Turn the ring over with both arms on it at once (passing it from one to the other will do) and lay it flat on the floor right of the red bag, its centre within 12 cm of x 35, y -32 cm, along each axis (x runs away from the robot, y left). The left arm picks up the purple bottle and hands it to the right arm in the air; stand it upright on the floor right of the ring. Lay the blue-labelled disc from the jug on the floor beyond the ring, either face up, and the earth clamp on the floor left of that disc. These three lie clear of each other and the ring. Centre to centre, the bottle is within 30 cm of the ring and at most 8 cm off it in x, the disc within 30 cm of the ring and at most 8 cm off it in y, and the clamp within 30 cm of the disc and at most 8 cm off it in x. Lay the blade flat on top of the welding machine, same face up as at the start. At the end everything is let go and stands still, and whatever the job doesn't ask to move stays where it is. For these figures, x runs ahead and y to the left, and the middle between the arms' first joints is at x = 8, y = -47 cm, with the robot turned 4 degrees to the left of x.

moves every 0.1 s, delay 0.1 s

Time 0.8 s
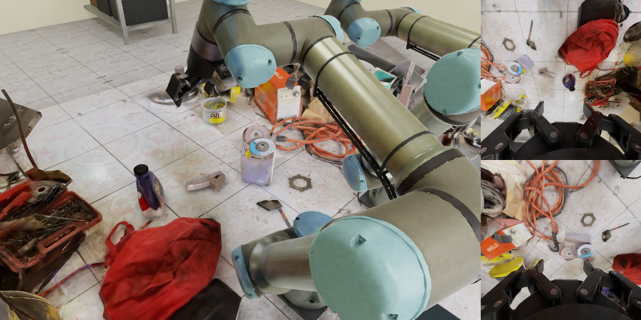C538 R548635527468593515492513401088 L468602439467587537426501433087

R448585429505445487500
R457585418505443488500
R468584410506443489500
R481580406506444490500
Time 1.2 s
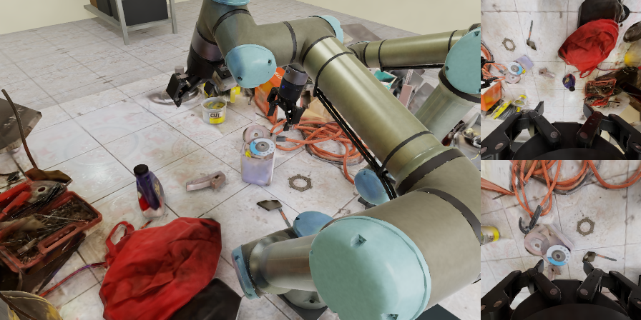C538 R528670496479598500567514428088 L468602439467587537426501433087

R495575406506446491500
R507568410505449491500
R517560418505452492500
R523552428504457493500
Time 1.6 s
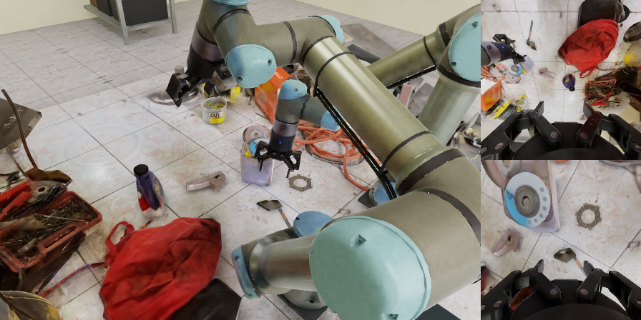C538 R529696462492600497599508486088 L468602439467587537426501433087

R527543440504463494500
R525534453503470495500
R521525466502477496500
R513515480501486498500
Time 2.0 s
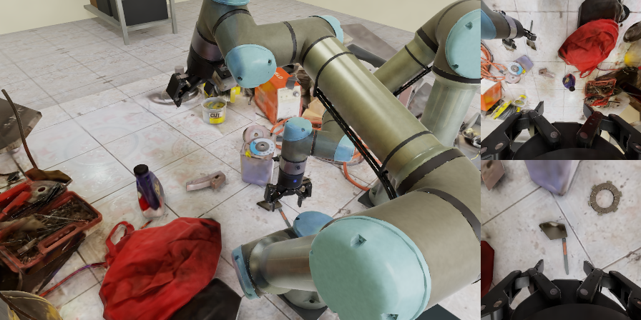C538 R538709443500600500596500528088 L468602439467587537426501433087

R506506492500494499500
R501501498
hold
hold
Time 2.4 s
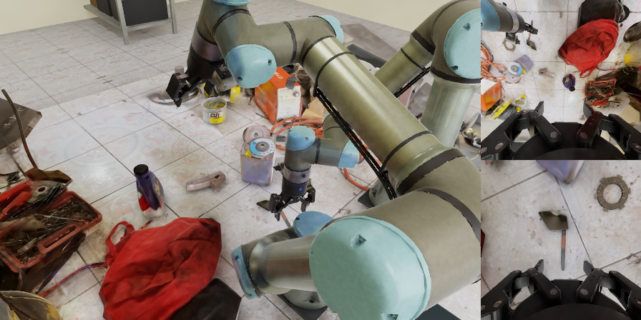C538 R540711441500600500594500533088 L468602439467587537426501433087

hold
R498510505500501500500
R495527514500503500500
R495534518500503501500
R498522512
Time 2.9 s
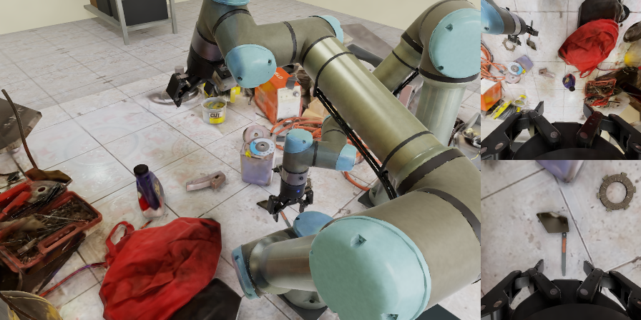C538 R539716444500600500595500531088 L468602439467587537426501433087

R500507503
hold
hold
hold
R500500500500500500460 L500500500500500500460
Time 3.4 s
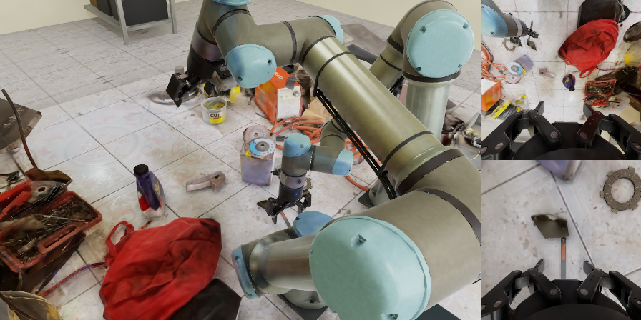C538 R539720446500600500595500530088 L468602439467587537426501433087

R500500500500500500460 L500500500500500500460
R500500500501500499460 L500500500500500500460
R500500500501500498460 L500500500500500500465
R501500500501500498467 L500500500500500500480
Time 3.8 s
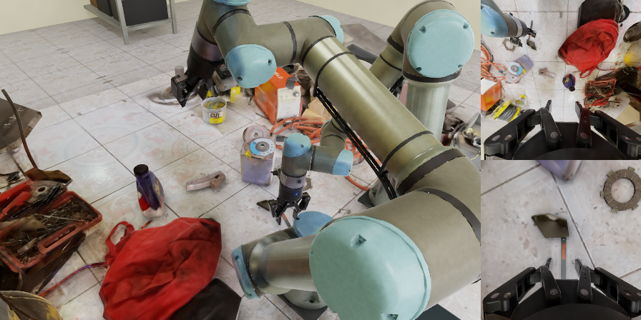C538 R539720446501600501595499530046 L468602439467587537426501433046

R501500500500500498476 L500500500500500500489
R501500500501500498491
R500500500501500497500
hold
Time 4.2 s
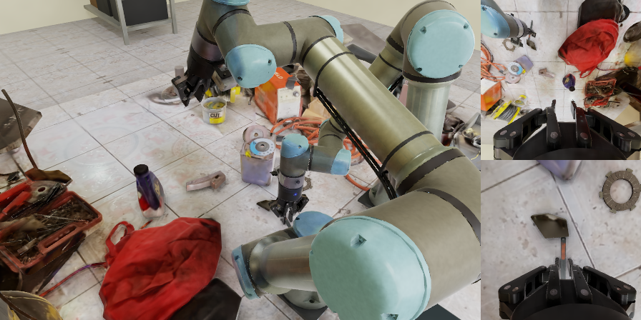C538 R539720446503600501595497530022 L468602439467587537426501433036

R500500500500500497500
hold
R500500500501500497500
hold
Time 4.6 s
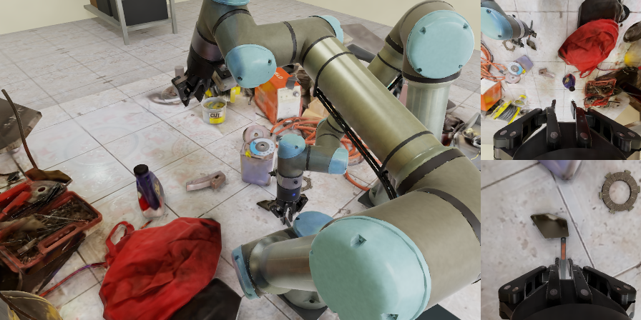C538 R539720446506600501595494530022 L468602439467587537426501433036

R500500500501500497500
hold
R500500500501500497500
hold
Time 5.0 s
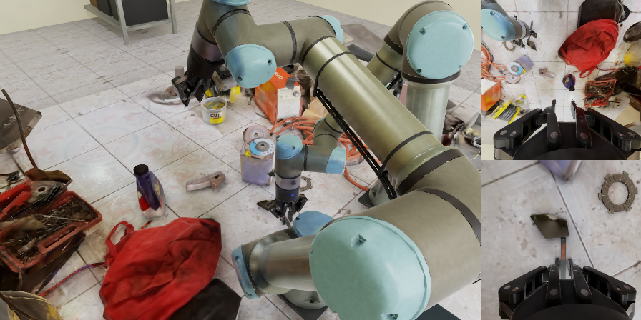C538 R539720446508600502595492530022 L468602439467587537426501433036

R500500500501500497500
hold
R501500500501500497500
hold
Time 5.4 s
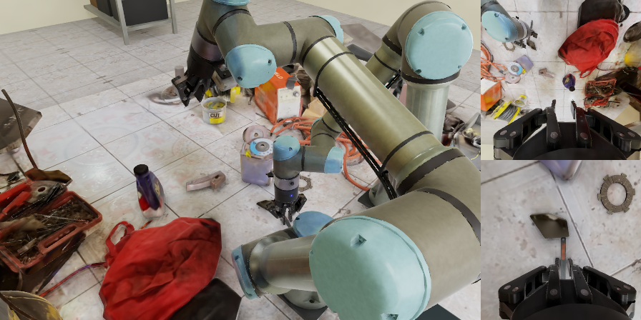C538 R539720446511599503595489530022 L468602439467587537426501433036

R501500500501500497500
R500500500501500497500
R500500500501500497500
hold
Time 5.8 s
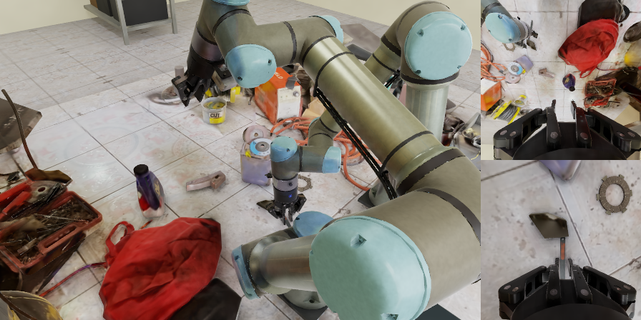C538 R539720446514599504594486530022 L468602439467587537426501433036

R500500500501500497500
R500500500501500497500
R500500500500500500500
R500500500500500500500
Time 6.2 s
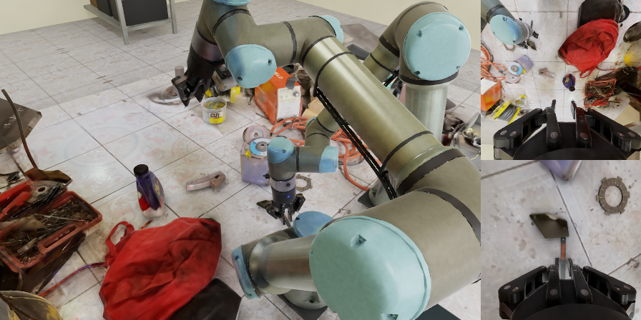C538 R539720446516599505594484530022 L468602439467587537426501433036

R500499500
hold
hold
hold
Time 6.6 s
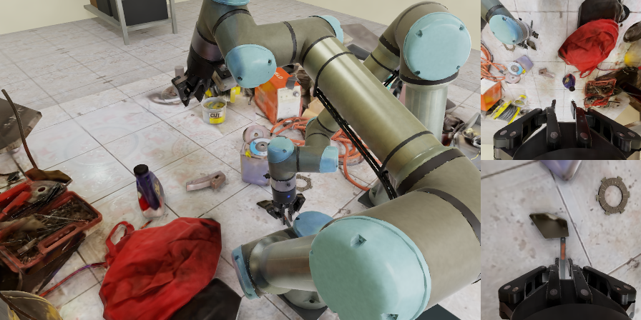C538 R539720446516599505594484530022 L468602439467587537426501433036

hold
R499500500499500503500
R499501500497500509500
R498500500495500515500
R499499500496500514500
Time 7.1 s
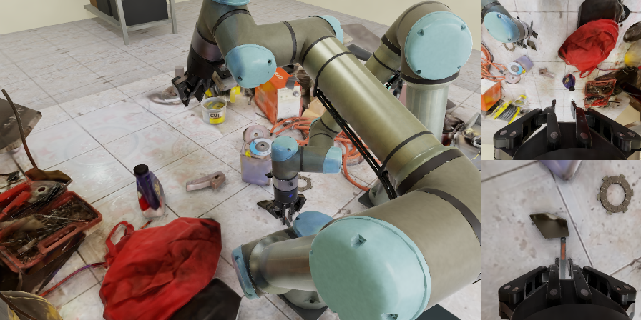C538 R539720446507600502595493530022 L468602439467587537426501433036

R499498501498500508500
hold
hold
hold
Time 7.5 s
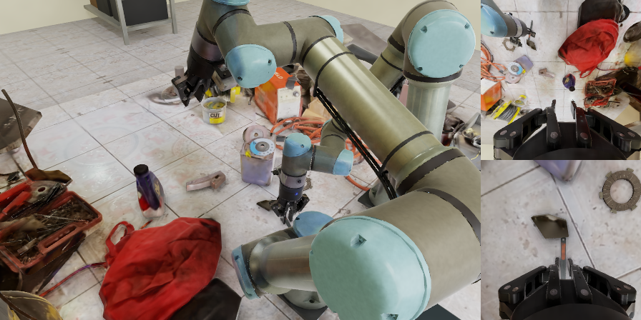C538 R539720446500600500595500530022 L468602439467587537426501433036

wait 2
R500501500
hold
R500502500
hold
R500502500
hold
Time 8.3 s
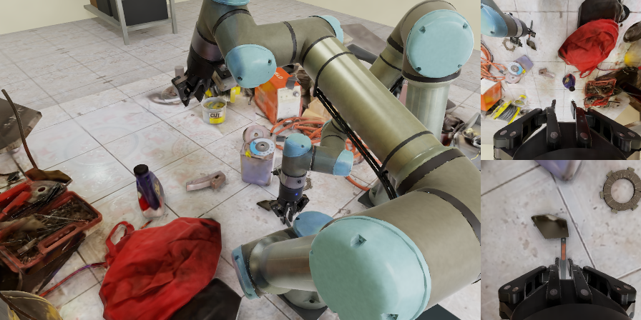C538 R539720446500600500595500530022 L468602439467587537426501433036

hold
R500501500500500499478
R500501500500500499478
R501500500500500500479
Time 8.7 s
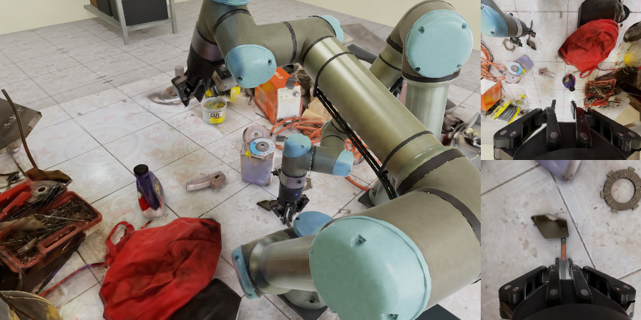C538 R538720446500600500595500530011 L468602439467587537426501433036

R501500500500500500489
R501500500500500500489
R499500500500500500489
hold
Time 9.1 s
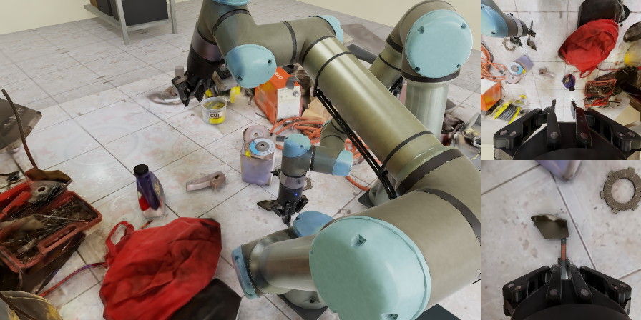C538 R539720446500600500595500530011 L468602439467587537426501433036

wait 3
R501498496
R502496492
R503479490
R504463491
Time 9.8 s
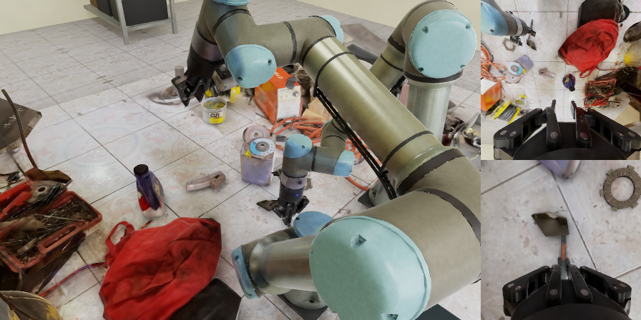C538 R539719444500600500595500530011 L468602439467587537426501433036

R502449505500493500490
R501449518500487500490
R499449531500482500490
R499449534500482500490
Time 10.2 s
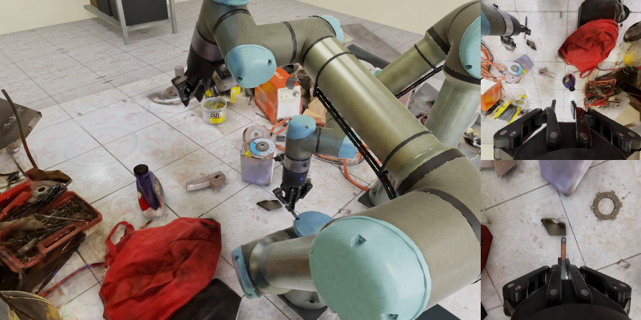C538 R540700448500600500591500542011 L468602439467587537426501433036

R499449536500482500490
R499449535500482500490
R499449535500482500490
R499449535500482500490
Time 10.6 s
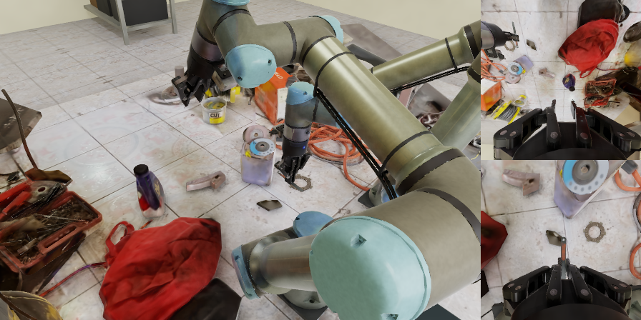C538 R540682461500600500578500562011 L468602439467587537426501433036

R500449536500483500490
R500450535500483500490
R500468522500489500490
R500486509500495500490
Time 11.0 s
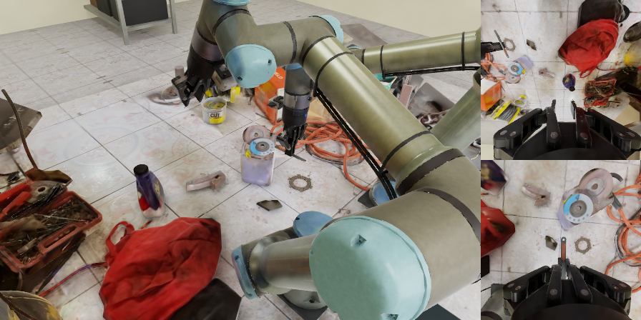C538 R539664474500600500564500577011 L468602439467587537426501433036

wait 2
R498498503
R492494513500503500490
R482487529500506500490
R473482547500510500490
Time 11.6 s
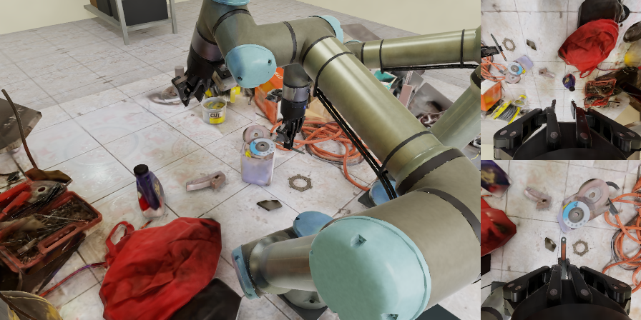C538 R536662478500600500566500575011 L468602439467587537426501433036

R467478563500512500490
R464477579500514500490
R464477594499516500490
R467479608499518500490
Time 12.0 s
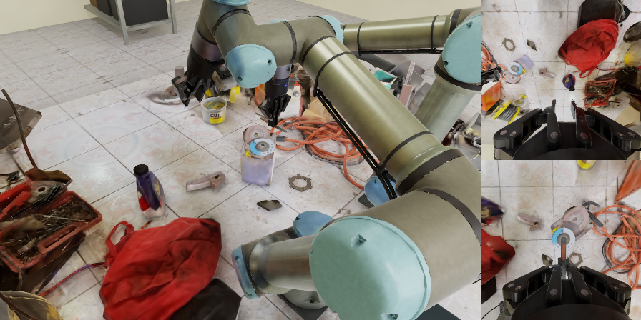C538 R523654505500600500578500563011 L468602439467587537426501433036

R473484620499519500490
R481489629500520500490
R492497635500520499490
R504503637500521499490
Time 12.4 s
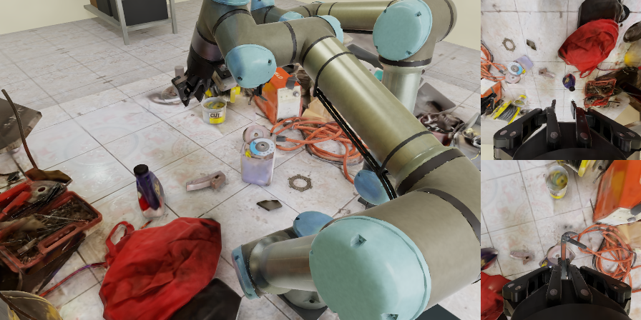C538 R515649551500600500591500541011 L468602439467587537426501433036

R517510636500520499490
R528515632500520500490
R537520623500519500490
R544524611499518500490
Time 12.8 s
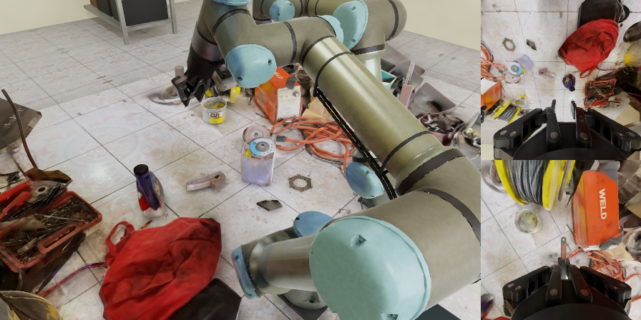C538 R523653600500600501599500517011 L468602439467587537426501433036

R547526597499516500490
R546525581499513500490
R541522564500511500490
R532517545500508500490
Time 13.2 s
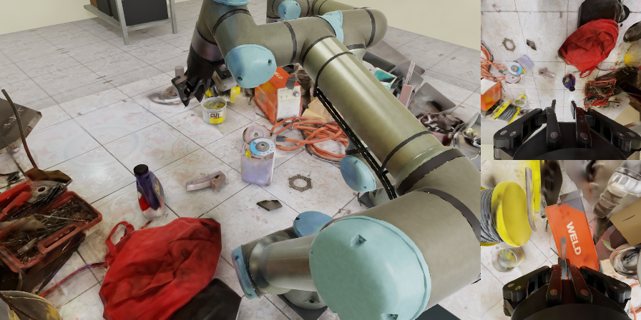C538 R537661629500600500600500501011 L468602439467587537426501433036

R521511527500505500490
R510505511
R503502503
hold
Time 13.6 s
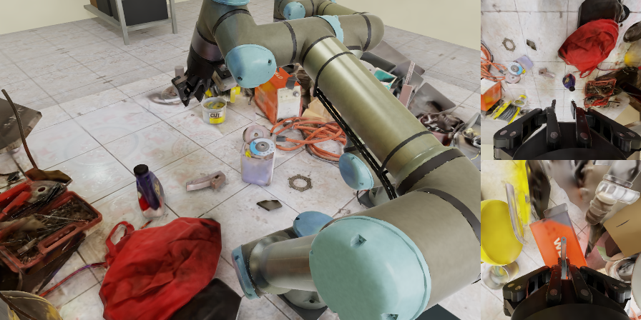C538 R544665639500600500600500495011 L468602439467587537426501433036

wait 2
R501509501
R502526501
R503532502
R502522501
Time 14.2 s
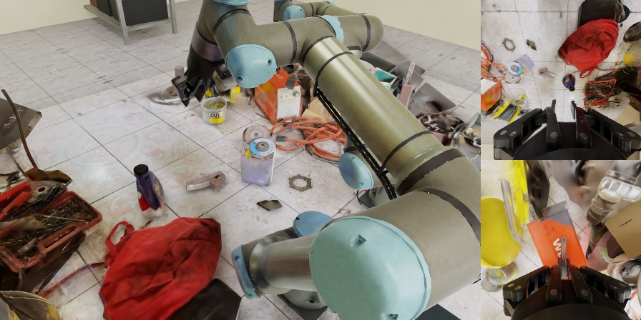C538 R545672639500600500600500495011 L468602439467587537426501433036

R501506501
hold
hold
hold
R500500501500500500515
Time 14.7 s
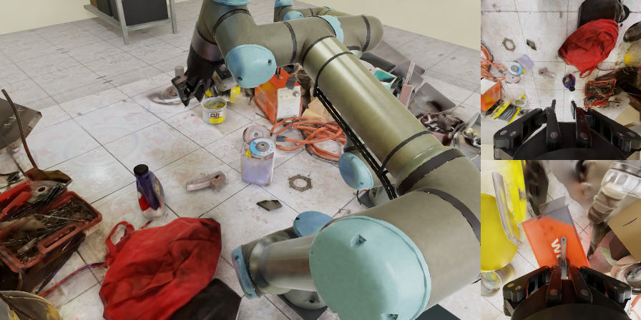C538 R545673639500600500600500495011 L468602439467587537426501433036

R500500501500500500515
R500500501500500500515
R500500500500500500506
R507482493
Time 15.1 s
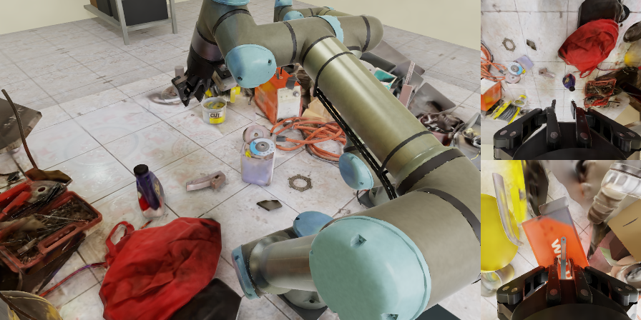C538 R545673639500600500600500495026 L468602439467587537426501433036

R514465487
R520451482
R519451482
R519451482
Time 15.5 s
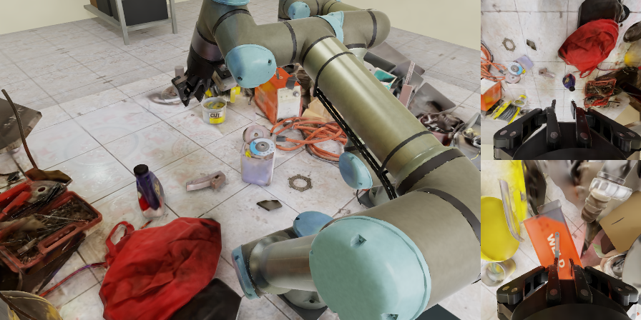C538 R551659634500600500600500495026 L468602439467587537426501433036

R519451482
R519451482
R519451482
R512468489
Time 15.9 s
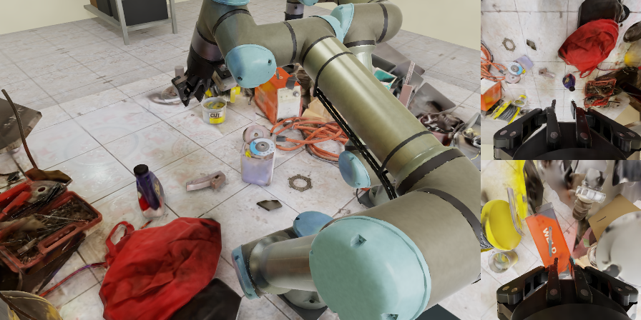C538 R558642628500600500600500495026 L468602439467587537426501433036

R505485496
R500498500
hold
hold
